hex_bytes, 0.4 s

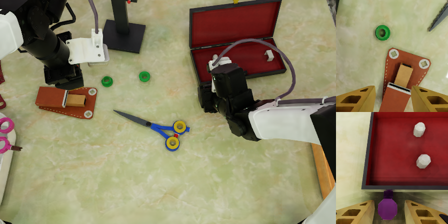R 144 694 391, -14 71 69, 98 0 20, 30. L -188 582 365, 17 97 17, 23 13 -96, 36. Camera 707, 3 91 42, 100 -4 0

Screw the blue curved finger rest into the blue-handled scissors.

80D8017FE7E78117F6FFF8008008008008008009D3
